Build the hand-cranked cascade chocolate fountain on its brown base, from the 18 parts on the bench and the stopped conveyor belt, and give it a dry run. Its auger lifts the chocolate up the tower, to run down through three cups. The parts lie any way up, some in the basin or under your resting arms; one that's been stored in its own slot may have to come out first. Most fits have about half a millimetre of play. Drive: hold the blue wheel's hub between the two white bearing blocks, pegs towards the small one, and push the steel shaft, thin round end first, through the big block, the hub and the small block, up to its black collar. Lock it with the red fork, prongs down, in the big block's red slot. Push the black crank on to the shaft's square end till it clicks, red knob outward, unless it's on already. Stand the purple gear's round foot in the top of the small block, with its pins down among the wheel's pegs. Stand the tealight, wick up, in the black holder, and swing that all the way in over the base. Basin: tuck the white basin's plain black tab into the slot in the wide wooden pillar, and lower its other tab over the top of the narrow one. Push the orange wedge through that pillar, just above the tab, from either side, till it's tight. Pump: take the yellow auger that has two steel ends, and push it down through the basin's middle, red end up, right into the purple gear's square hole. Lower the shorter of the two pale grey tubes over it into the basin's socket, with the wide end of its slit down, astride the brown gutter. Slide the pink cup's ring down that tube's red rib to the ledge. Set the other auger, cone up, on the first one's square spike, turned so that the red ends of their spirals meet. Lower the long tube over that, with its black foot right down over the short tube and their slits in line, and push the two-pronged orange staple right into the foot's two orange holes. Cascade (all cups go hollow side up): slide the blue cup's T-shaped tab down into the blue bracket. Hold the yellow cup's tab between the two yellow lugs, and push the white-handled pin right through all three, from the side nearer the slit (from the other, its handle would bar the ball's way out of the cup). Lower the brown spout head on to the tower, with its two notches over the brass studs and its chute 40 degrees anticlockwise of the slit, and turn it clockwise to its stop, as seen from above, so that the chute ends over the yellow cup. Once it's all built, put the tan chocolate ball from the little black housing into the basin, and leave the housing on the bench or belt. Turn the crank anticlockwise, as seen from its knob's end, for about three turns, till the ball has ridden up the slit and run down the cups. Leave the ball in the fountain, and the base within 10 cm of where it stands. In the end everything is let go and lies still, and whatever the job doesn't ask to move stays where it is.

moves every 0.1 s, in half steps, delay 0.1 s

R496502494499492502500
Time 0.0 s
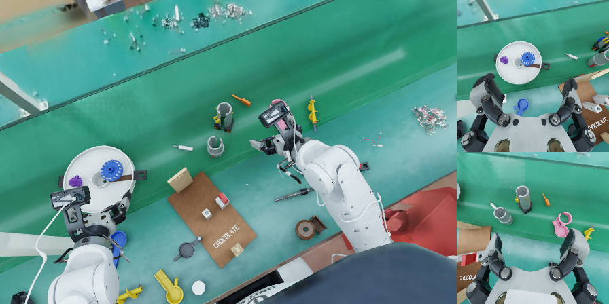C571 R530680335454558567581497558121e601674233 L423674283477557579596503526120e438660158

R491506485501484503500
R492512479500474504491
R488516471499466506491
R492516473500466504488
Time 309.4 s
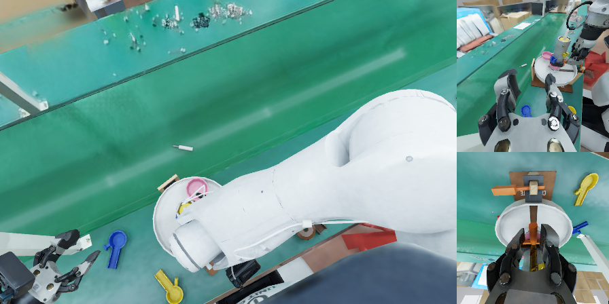C571 R491678257499600500424499435030e547558272 L430651255560523577578503438053e413603138

R524436519501500498500 L495548507478498521506
R524452519 L498536506485498515500
R531464524499502497500e535466478 L498532504487498514506
R547468533e542464479 L496536505484498517505
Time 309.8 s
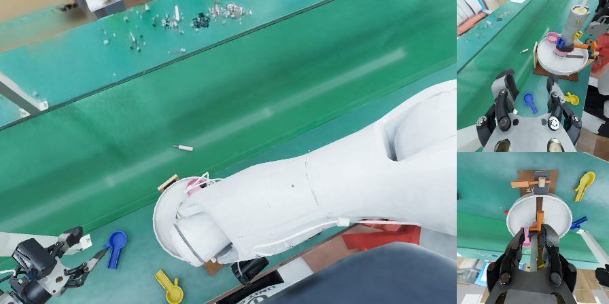C571 R495667260500600499424499435030e555551270 L428660256554542573579506439061e412602139

R554468547501504494500 L498536506482500516500e488486519
R536478528 L500522504490500509500
R518492540499498502500 L499528502489500511505
R514498558499492508500 L496538500485500515505
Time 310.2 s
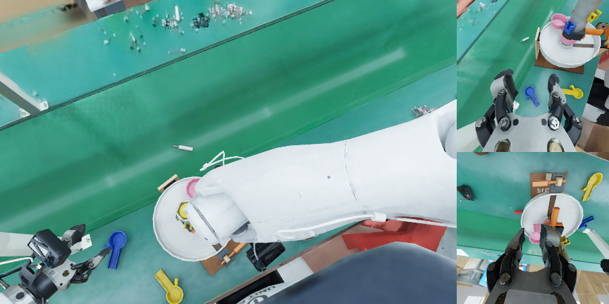C571 R503662267502600499424501435030e562547268 L427666257548554569579507439065e410600142

R515500572497492507500 L498536504482500516500
R499510565496490509500 L498536504482500516506
R480522563498488514500 L498536506484500517506
R474528561498488514500 L496538505484500517500
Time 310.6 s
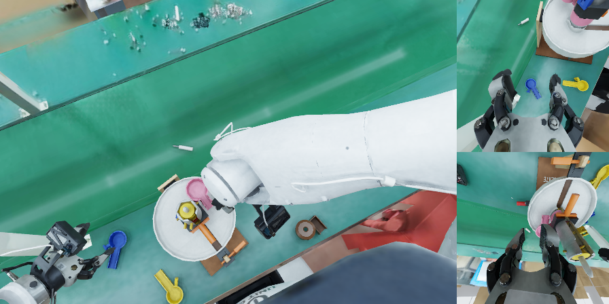C571 R503663281495600497430495429030e567549273 L425674257540568561578510439071e408599146

R486520538497494507500 L499522502489502511500
R486524538497492507500 L500524500487502510505
R480532546500484511500 L496532500484500513505
R479540559500484511500 L497536503482502516500
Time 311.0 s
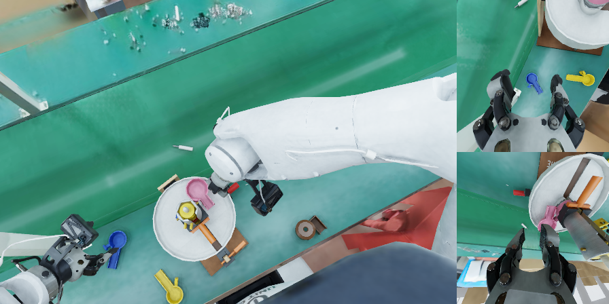C571 R499668291488599496437489423030e567554279 L424680257533578554577511437076e406599152

R489526537499492506500 L497524501489502511500
R491530535500492504500 L500524500489502511500
R484538543501484507500 L492534499484500513500
R482548553503484508500e491550535 L496536500481502514500
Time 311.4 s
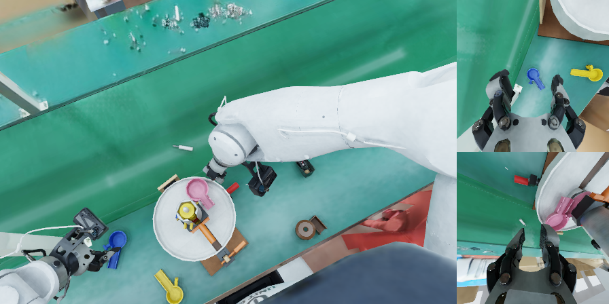C571 R495675301481598495447486416030e565560284 L423686258525586544575512435078e403598159

R489534532502490505500e498536525 L496524500487502510500
R486534529501490507500 L498524499487504510500
R477542538505486509500 L493532497484504513500
R478552547506486507500 L494534498481504514500
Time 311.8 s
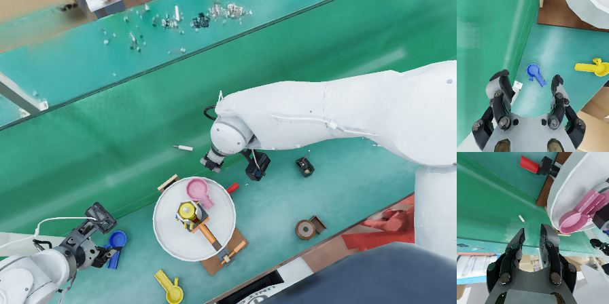C571 R492681308477597496455486412030e563567289 L422691258519591536573512433078e402597166

R486536527502490505500 L496524498487502510500
R482538527504492506500 L496522498487504510500e498510530
R473546534508488508500 L493526495482506512500e497512538
R470556539508486508500 L496528500482508512500
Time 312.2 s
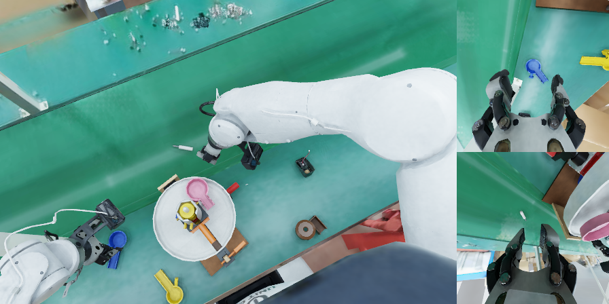C571 R487689316472596498463488408030e560575292 L420696257511596525570510430078e401597174

R484538523505492504500 L497518501488506508500
R482538523507492505500 L494518498488504508500
R470546529509488508500 L492526494483506510500
R468558534509488508500 L493530495479508513500
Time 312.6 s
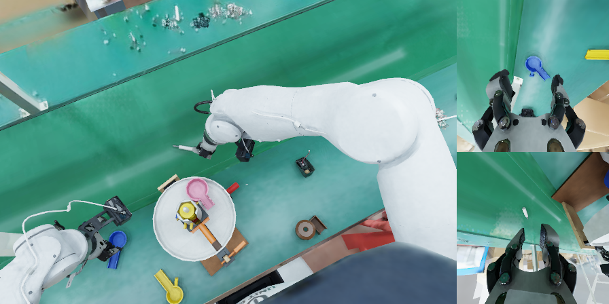C571 R481698324466594502472493404030e555584294 L419700257504599513566507425078e401598183

R481540520505492504500 L497520497486506507500
R481538518505494504500 L497522497488506508500
R477542523506492507500 L492528494485506509500
R479546519505492504500 L495528496485506509500
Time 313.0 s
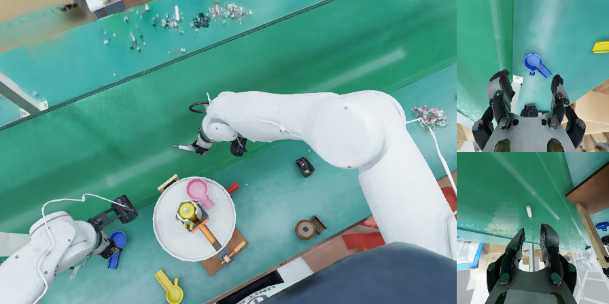C571 R477705329463593505478496403030e551593294 L418704257498600504562504422078e402599191

R483538515505494504500 L493522495488504508500
R485526511503496503500 L497516497491502505500
R491524505 L497518497495502502500
R492522503502498501500 L498522495
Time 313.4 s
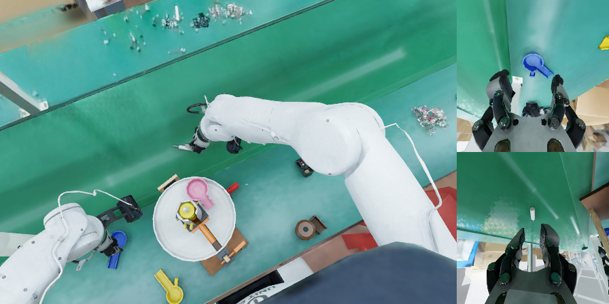C571 R474711332460591506481498402030e549601294 L417708257494600497560502420078e404600197

R494520498 L498522495497500501500
R494518498 L498518495
R494516499 L499516497497500501500
R496516498 L497516497
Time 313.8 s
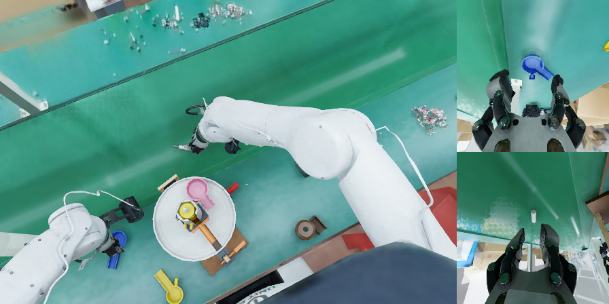C571 R472715333459591507482499402030e547605293 L417711257493600496560501420078e404602199

R496516498 L499516497
R497512497 L499512497497502501500
R499508497 L499506497
R501504498
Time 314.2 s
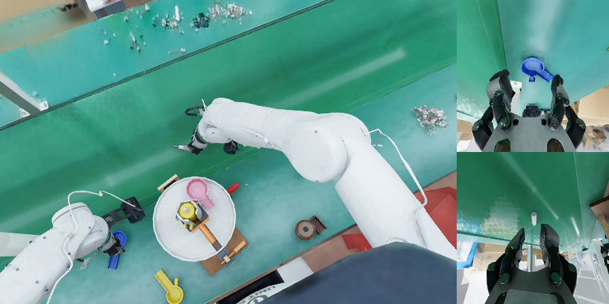C571 R471717333459591507482499402030e546608293 L417713257493600495559500420078e405603200

L499502497
R500502496 L499502497
R500502496 L499502497
R500502496 L499502497
L499502497
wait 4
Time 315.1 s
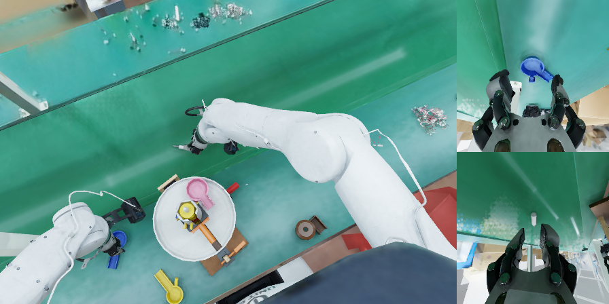C571 R471717333460591506482499402030e546608293 L417714257493600495559500419078e405603201

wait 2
L500516500501498498500
L503528499
L503530499
L503516499
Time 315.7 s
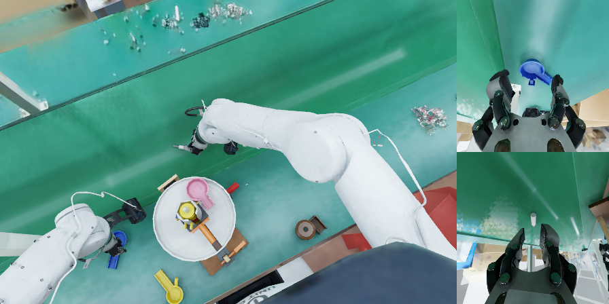C571 R471717333460591506482499402030e546608293 L417717256493600495560500420078e405605201

L500512500
L499514502
L500516500
L500516500
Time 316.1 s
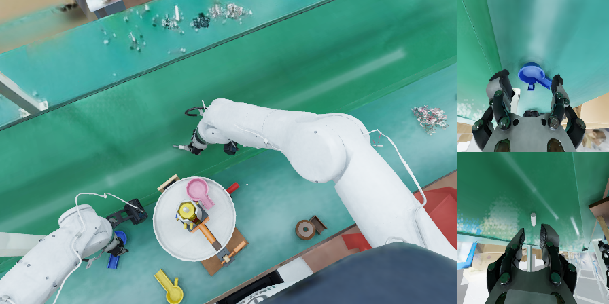C571 R471717333460591506482499402030e546608293 L417720256493600495560500420078e406606203

L500516500
L500516500
L500508500
L500502500501498498460
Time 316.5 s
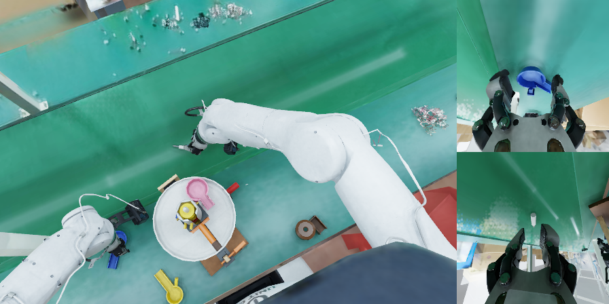C571 R471717333460591506482499402030e546608293 L417723256493600494560499420078e406608203

L499500502503498499460
L499500502502500501460
L499500502500500500460
L500500500500500500460
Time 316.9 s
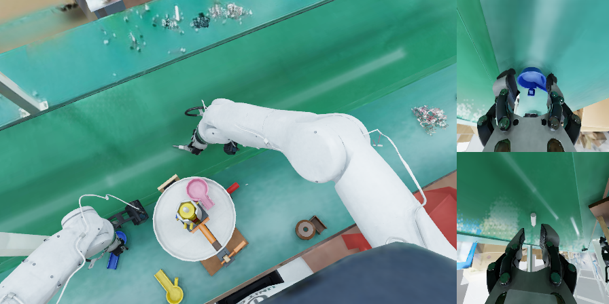C571 R471717333460591506482499402030e546608293 L416723256493600495560500420057e406608203

L502500501500498500460
hold
hold
hold
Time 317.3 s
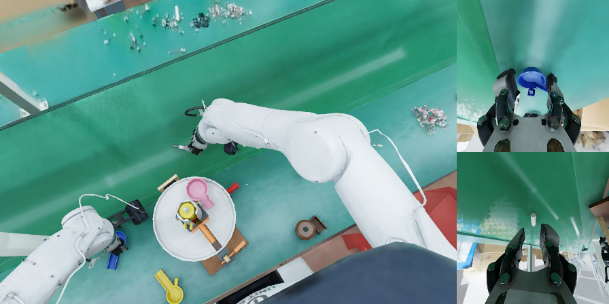C571 R471717333460591506482499402030e546608293 L416723256493600495560500420057e406607203

hold
L502476501
L502452501
L504424517502488501490
L512410527500474500490
L519420538500468500490
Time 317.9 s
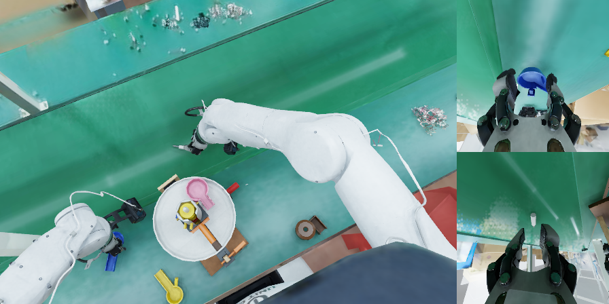C571 R471717333460591506482499402030e546608293 L418713256494600492566498425057e405604202

L518438540502466501490
L520446539500464500490e505494515
L519446538500462500490e506494516
L520448539500462500490
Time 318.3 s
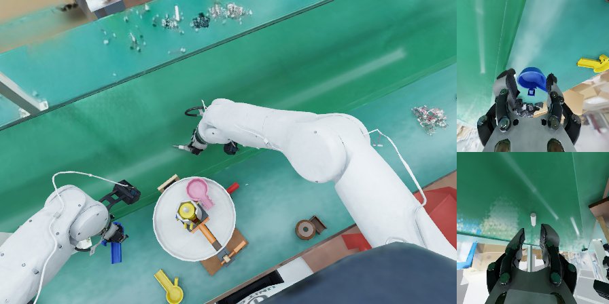C571 R471717333460591506482499402030e546608293 L423701262497599489583497445057e406600204

L520450535497464501490
L520448539500464500490
L520448539500462500490
L519446538499462502490
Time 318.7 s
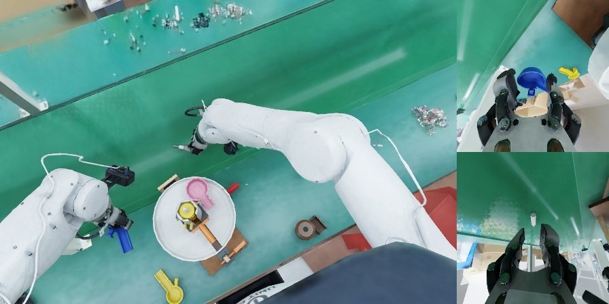C571 R471717333460591506482499402030e546608293 L428692268500599486595496470057e408598209

L519446536499462502490e518466529
L520448535500462500490e519460528
L514450534499464502490
L515452530498464504490
